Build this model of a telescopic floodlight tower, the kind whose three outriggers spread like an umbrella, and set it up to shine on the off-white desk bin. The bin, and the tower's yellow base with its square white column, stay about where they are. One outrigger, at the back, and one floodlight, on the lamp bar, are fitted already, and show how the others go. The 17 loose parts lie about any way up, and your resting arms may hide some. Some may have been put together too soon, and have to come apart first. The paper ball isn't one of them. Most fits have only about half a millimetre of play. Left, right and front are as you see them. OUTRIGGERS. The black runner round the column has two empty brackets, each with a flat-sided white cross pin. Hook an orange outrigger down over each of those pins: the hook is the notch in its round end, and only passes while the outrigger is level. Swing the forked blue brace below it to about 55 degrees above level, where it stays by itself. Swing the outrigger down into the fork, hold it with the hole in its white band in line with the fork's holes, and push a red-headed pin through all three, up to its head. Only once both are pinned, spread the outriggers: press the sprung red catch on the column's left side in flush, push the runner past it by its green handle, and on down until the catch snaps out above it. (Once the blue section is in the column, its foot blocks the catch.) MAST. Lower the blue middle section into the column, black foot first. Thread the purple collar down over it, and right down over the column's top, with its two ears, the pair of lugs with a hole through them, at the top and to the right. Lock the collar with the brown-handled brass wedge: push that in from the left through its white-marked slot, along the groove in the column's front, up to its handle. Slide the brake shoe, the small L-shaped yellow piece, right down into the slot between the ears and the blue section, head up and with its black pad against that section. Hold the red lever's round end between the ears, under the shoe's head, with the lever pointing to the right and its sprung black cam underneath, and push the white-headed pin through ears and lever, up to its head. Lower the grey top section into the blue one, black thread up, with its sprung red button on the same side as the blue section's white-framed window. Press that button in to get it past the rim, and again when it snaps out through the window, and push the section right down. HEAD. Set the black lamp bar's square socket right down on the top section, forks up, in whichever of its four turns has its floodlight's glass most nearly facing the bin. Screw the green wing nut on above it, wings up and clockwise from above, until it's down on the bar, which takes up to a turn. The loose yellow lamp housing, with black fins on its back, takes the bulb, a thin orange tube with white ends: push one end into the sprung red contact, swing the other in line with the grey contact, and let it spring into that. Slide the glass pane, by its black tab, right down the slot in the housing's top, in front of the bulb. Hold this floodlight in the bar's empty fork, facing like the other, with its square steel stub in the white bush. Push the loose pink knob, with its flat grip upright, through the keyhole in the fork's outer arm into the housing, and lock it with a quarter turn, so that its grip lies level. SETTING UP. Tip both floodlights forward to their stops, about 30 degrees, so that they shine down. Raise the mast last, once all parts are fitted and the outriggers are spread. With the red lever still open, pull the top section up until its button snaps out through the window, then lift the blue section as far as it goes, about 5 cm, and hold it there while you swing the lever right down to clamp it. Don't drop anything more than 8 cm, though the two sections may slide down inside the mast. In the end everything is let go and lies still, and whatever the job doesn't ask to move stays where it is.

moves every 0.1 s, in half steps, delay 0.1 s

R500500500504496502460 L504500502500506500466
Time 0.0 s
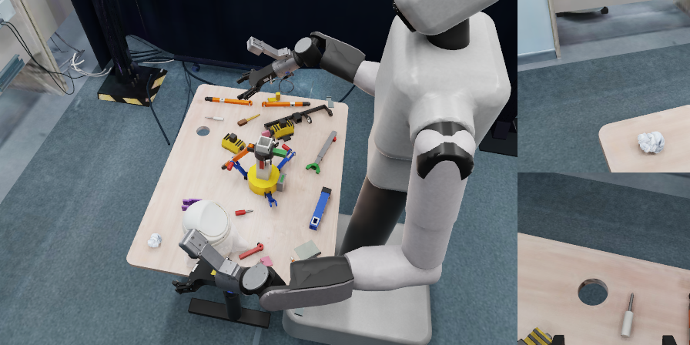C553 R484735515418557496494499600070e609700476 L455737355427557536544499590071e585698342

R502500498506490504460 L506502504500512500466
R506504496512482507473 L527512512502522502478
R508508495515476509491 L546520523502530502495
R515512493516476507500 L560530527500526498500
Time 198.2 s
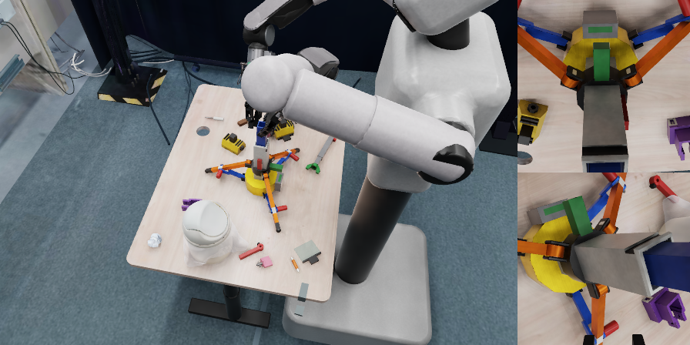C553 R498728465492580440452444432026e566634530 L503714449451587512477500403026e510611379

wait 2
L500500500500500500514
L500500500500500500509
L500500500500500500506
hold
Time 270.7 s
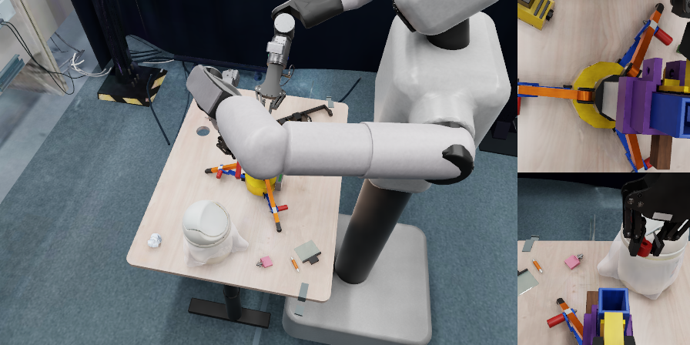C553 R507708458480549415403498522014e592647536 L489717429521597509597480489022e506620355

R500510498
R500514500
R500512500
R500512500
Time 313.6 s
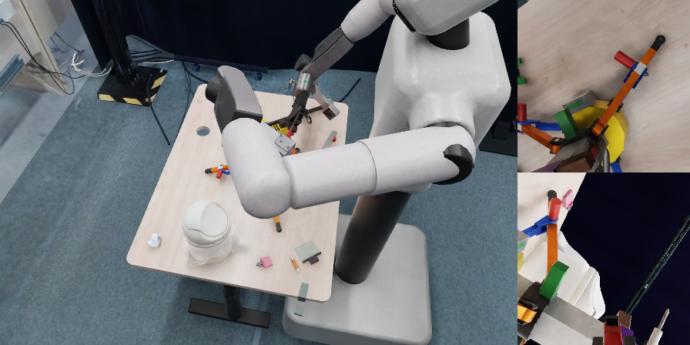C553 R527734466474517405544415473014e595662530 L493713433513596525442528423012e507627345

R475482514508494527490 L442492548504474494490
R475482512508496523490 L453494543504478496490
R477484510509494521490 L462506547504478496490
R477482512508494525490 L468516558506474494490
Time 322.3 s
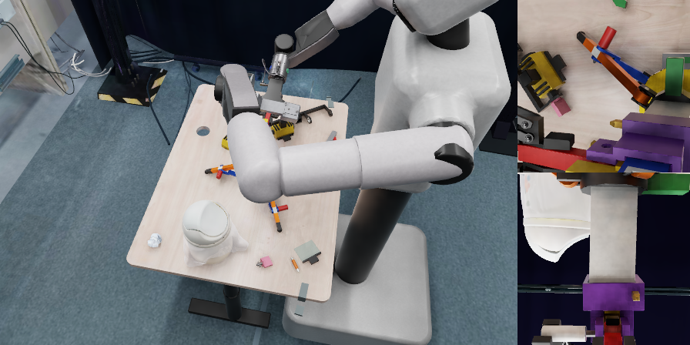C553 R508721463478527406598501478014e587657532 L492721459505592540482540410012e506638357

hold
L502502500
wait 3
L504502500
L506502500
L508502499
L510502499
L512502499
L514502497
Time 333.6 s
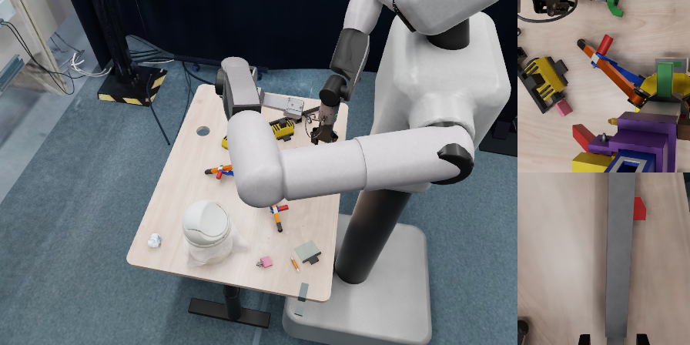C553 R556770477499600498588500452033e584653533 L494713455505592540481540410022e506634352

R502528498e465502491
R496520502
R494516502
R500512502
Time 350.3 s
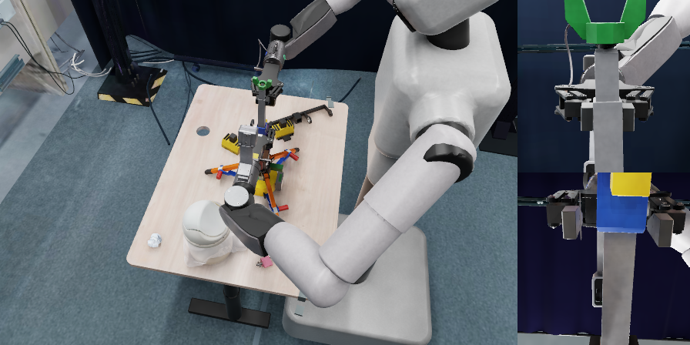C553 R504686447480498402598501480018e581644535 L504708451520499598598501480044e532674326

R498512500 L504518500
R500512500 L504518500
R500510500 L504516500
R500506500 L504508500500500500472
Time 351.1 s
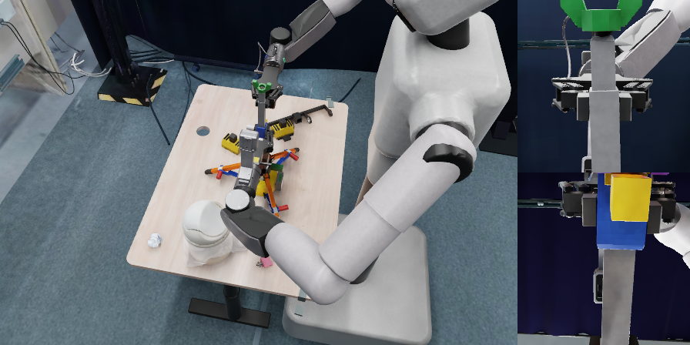C553 R504688447479498402598501479018e580645534 L505712451520500598598501480026e532675328

L502500500500500500491
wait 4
R500504500
R500506500
R500508500
R500508500
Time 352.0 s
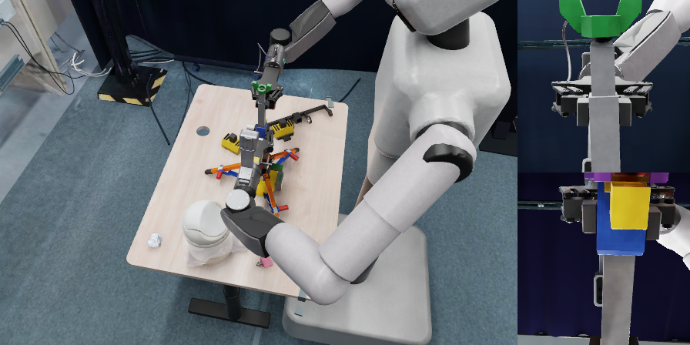C553 R504689447479498402598501479018e580645534 L505712451520500598598501480026e532675328

R500508500
R500508500
R500508500
R500506500
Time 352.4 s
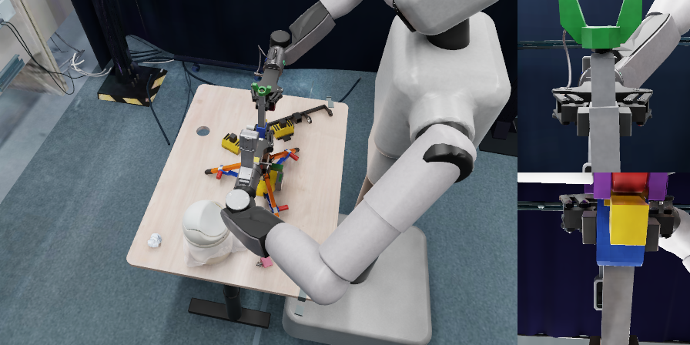C553 R504690447479498402598501479018e580646534 L505712451520500598598501480026e532675328

R500506500
R500508500
R500504500
hold
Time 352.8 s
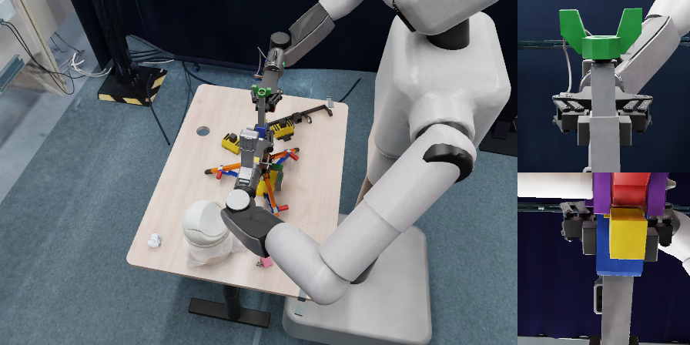C553 R504692447479498402598501479018e579646533 L505712451520500598598501480026e532675328

hold
hold
L500500500500500500515
L500500500500500500515
L498500500500500500511
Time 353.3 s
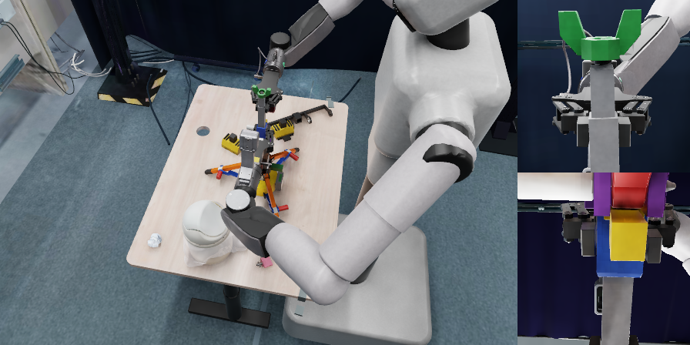C553 R504692447479498402598501479018e579646533 L505712451520499598598501480038e532675328

hold
hold
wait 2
L493500479
L491500465
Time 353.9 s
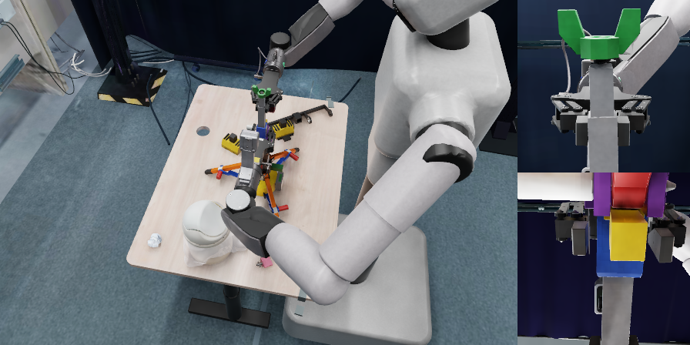C553 R504692447479498402598501479018e579646533 L505712450521499598598501479040e532675327

L487502461
L494500477
L495500482
L495498480
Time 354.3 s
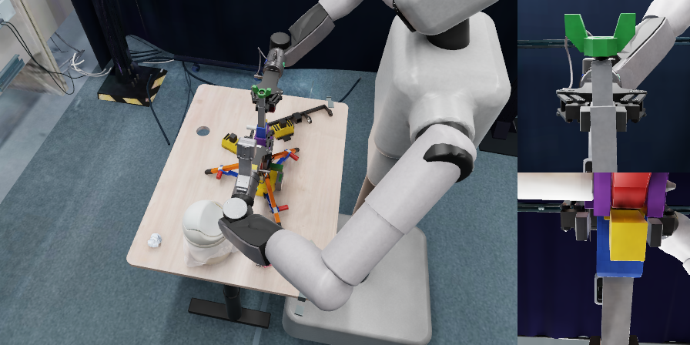C553 R504692447479498402598501479018e579646533 L503712445520500598598501480040e533674324

L493498479
L495498484
L497500486
L497500484
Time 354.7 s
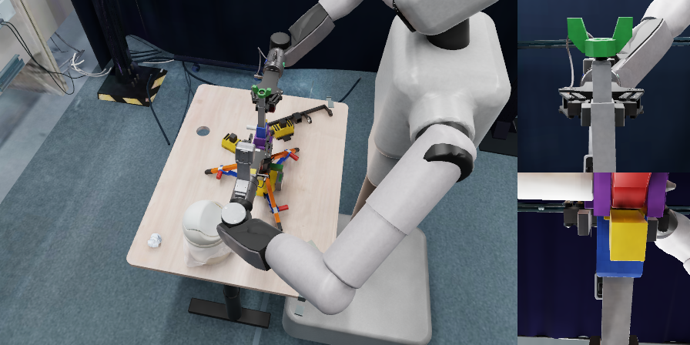C553 R504692447479498402598501479018e579646533 L503712441520500598598501480040e534673323

L495500484
L495498488
L496500494
hold
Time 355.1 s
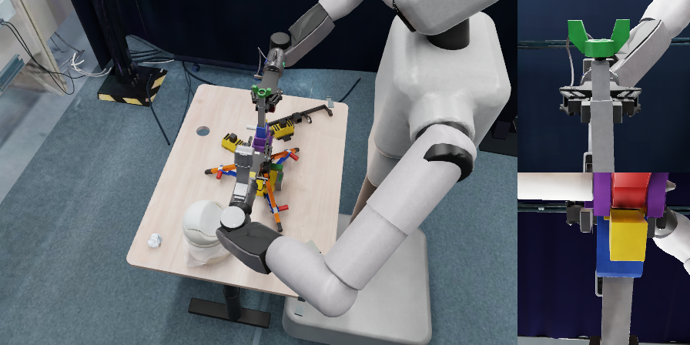C553 R504692447479498402598501479018e579646533 L502712439520500598598501480040e534672322

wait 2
R498506500
R498512500
R498512500
R498514500
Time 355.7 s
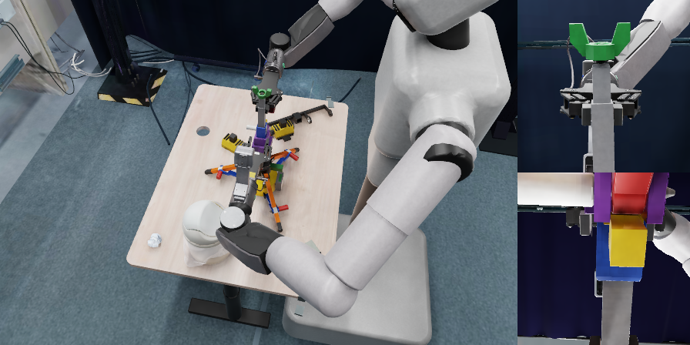C553 R504693447480498402598501480018e579647533 L502712439520499598598501480040e534672321

R500518500
R500516500
R498516502
R498518502
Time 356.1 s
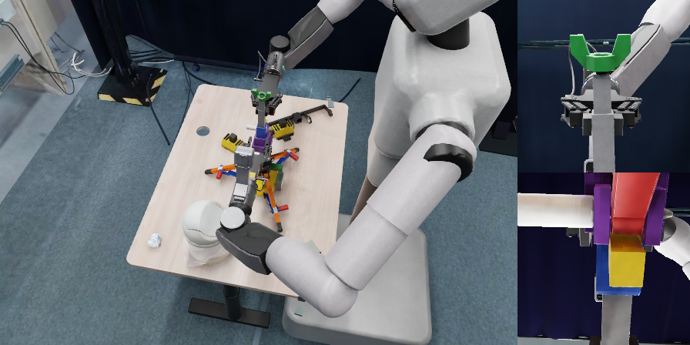C553 R504695447480498402598501480018e578648533 L502712439520500598598501480040e534672321

R498516500
R498516500
R498518502
R498516502
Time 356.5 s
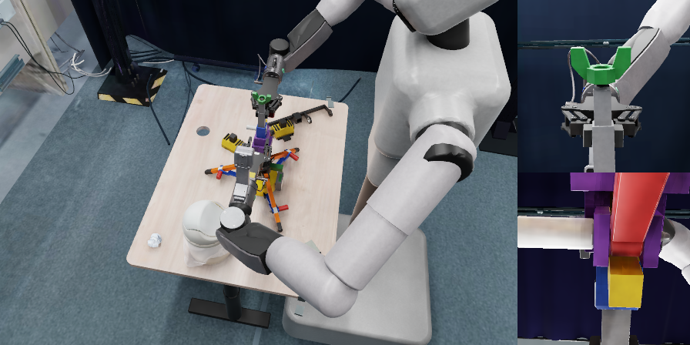C553 R504698447480498402598501480018e577649532 L502712439520500598598501480040e534672321

R498516502
R498516502
R498514502
R498512500
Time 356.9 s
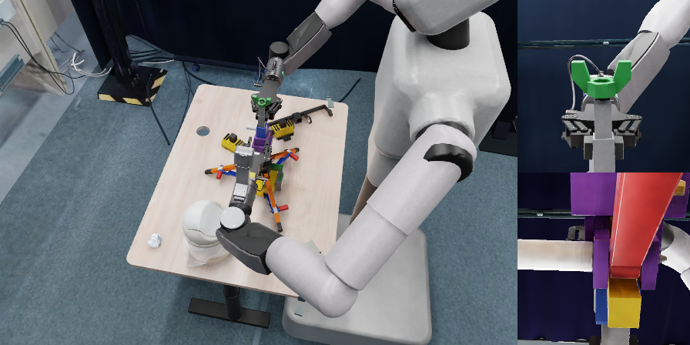C553 R504700447480498402598501480018e576651531 L502712439520500598598501480040e534672321

R498510500
R498510502
R500512502
R498508502
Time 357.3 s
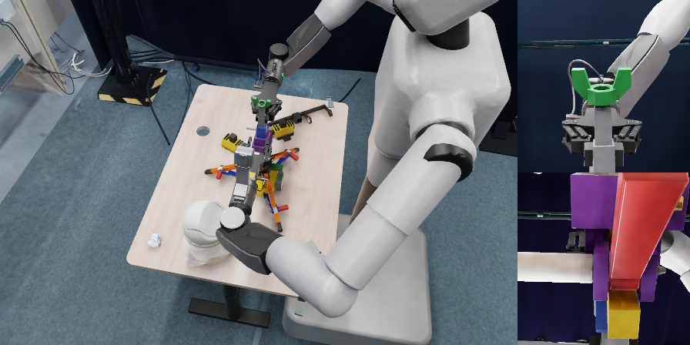C553 R504701447480498402598501480018e576651531 L502712439520500598598501480040e534672321

R498508502
R498508502
R498508502
R498508502
R498508502
R500500500500500500490
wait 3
R500502500500500500514
R500502500500500500510
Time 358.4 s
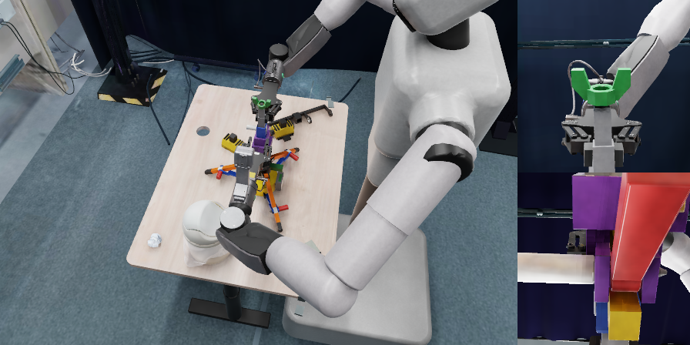C553 R504701447480497402598501480020e575651531 L502712439520500598598501480040e534672321

R500502500500500500507
hold
hold
hold
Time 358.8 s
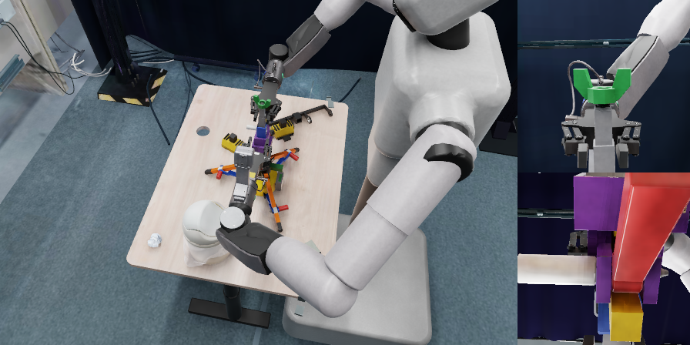C553 R504702447480497402598501480027e576651531 L502712439520500598598501480040e534672321

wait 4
R503498518
R507496539
R506492555504504494513
R506488559509508489513
R503476546515514483509
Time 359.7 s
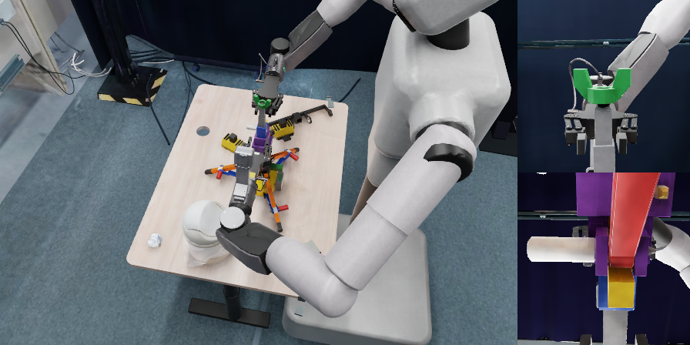C553 R505700456478501403597498478038e580648533 L502712439520500598598501480040e534672321

R500468532520518479500
R500462526522518480523
R500460526522518480522
R498460528522518480514
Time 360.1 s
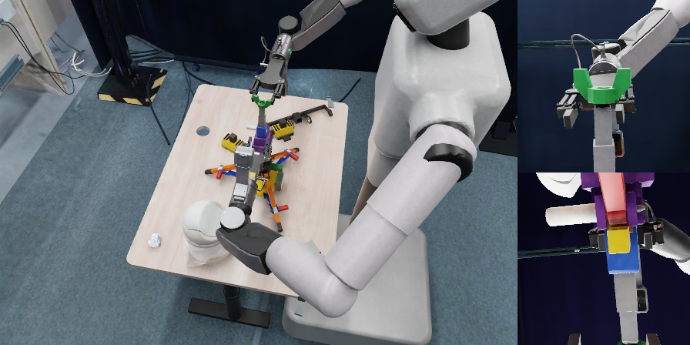C553 R505695462467520408592486463059e592638537 L502712439520500598598501480040e534672321

R498458528522518480500
R496458526520518479500
R496458526522516480500
R496458524522516480500
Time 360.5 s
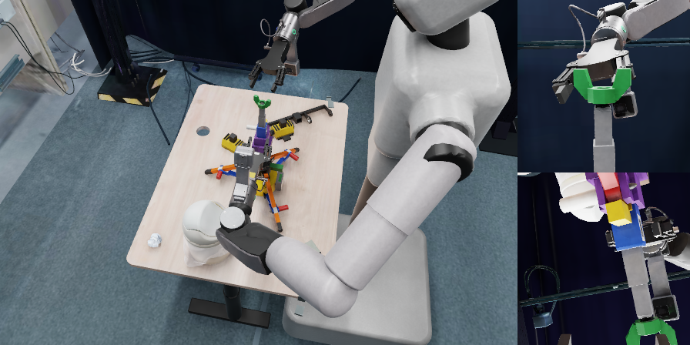C553 R504689468461541418583477449061e602632538 L502712439520500598598501480040e534672321

R496456524521518482500
R497460516521518482500
R497464510521518482500
R498468496519516481500
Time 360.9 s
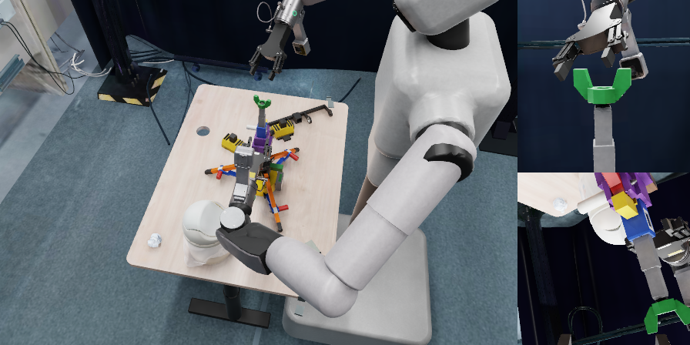C553 R504683472458558430572474436061e606630538 L502712439520500598598501480040e534672321

R499472486522516480500
R500478474522514480500
R501480466522514480500
R501482462522514480500
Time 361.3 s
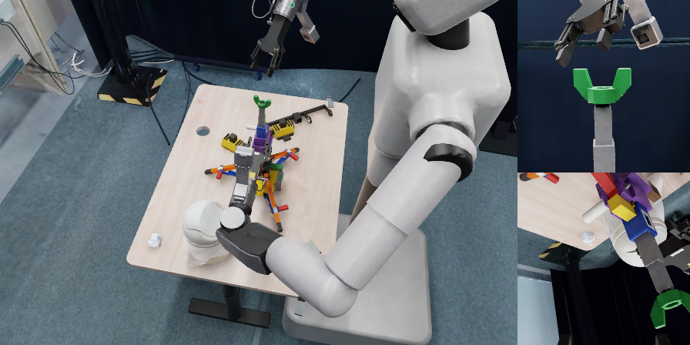C553 R503679470461574445557473422061e601629538 L502712439520500598598501480040e534672321

R501482460522512480500
R501484462524512480500
R501486466524514480500
R500488468526516476500
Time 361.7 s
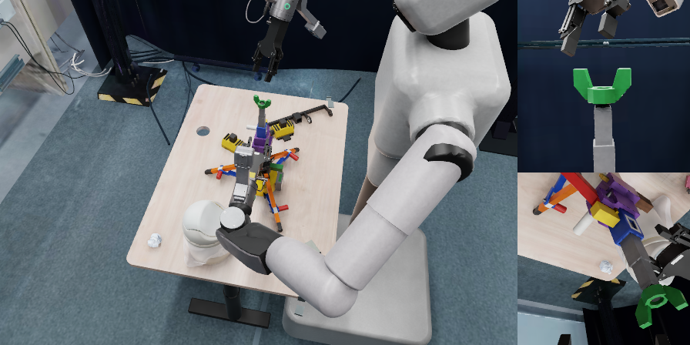C553 R504677463468586461543476413061e585626537 L502712439520500598598501480040e534672321

R498484468528516476500e404426463
R496482468528516480500
R496484470524516480500
R495490484515508489500
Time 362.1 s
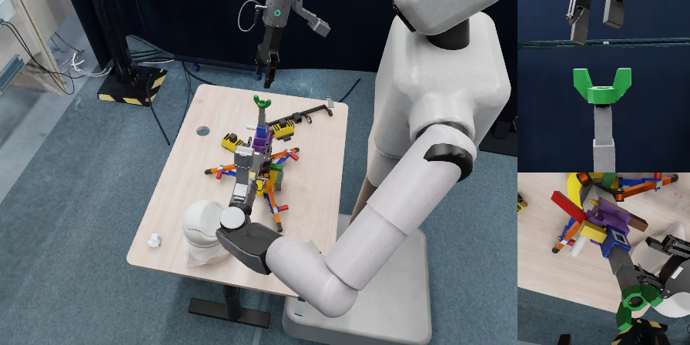C553 R505674455483597481525486404061e567611528 L502712439520500598598501480040e534672321

R493492487515506491500e471430458
R501494484515512487500e470420446
R497490488517510489500
R496494496510504495500
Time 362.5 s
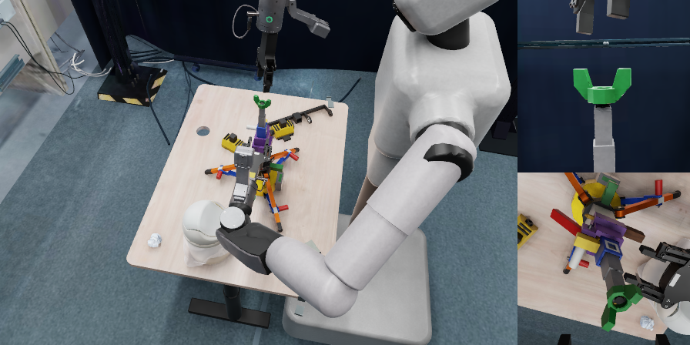C553 R505672451490599491519493402061e560598519 L502712439520500598598501480040e534672321

R496496496508506495500e491454463
R499496492509508491500e492442451
R496492494511508493500
R497494492511508493500
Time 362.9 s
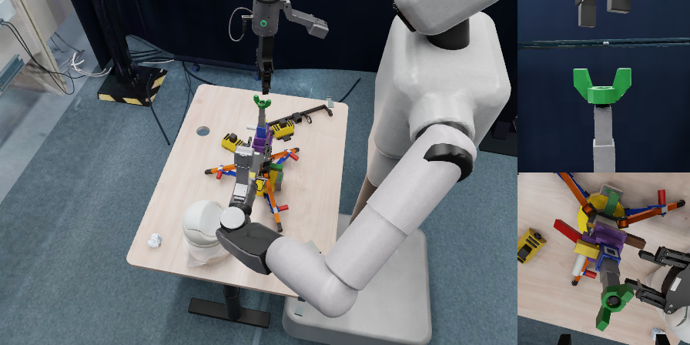C553 R505672450495600495514496401061e557591512 L502712439520500598598501480040e534672321

R499496492511506491500e490454445
R498498496506538494500e508446448
R496498506504572500500
R495498510504592502500
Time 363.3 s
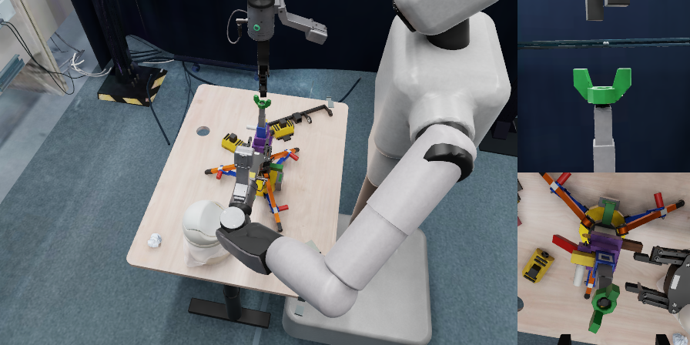C553 R504671447500600499484499401061e556582502 L502712439520500598598501480040e534672321

R501500510504598500500
R501500508502602500500
R501500508502604500500
R502500506502604500500
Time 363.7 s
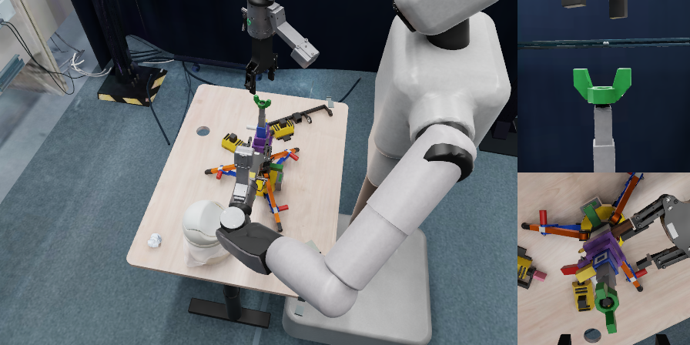C553 R504671448500600500426500433061e559578500 L502712439520500598598501480040e534672321

R502502506502604500500e500504506
R502502506502600500500e493516518
R504502498498596500500
R504502498500578500500
